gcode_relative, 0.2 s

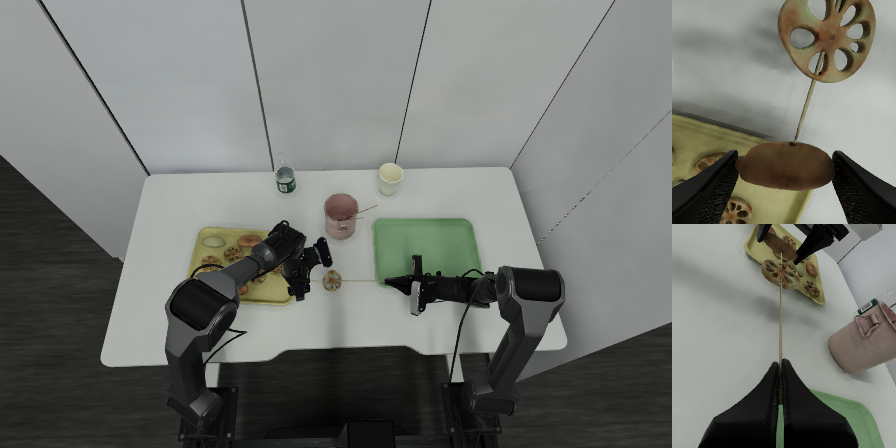R 293 -135 67, 31 87 -39, 80 -2 59, 1. L 302 107 63, -1 -3 -100, -98 -21 2, 71. Camera -96 30 1034, 50 -2 -86, -2 -100 2

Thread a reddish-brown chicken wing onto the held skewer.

T1 G91 G1 X0.0 Y0.0 Z0.0 A0.0 B0.0 C0.0 S0.0
T2 G91 G1 X0.1 Y-4.3 Z0.5 A-0.4 B0.7 C0.2 S69.2
